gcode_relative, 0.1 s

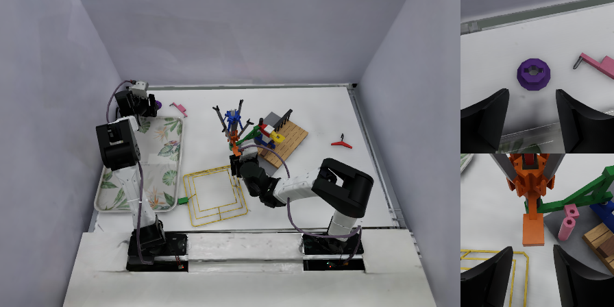R 303 16 101, 92 30 -25, 31 -95 0, 49. L 607 413 55, 90 -20 -39, -21 -98 0, 57. Camera -173 54 959, 50 0 -87, -1 -100 0

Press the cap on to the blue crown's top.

T1 G91 G1 X0.2 Y0.1 Z0.4 A0.0 B0.0 C0.0 S49.7
T2 G91 G1 X5.5 Y-2.2 Z-2.6 A0.0 B-0.2 C-0.3 S56.7
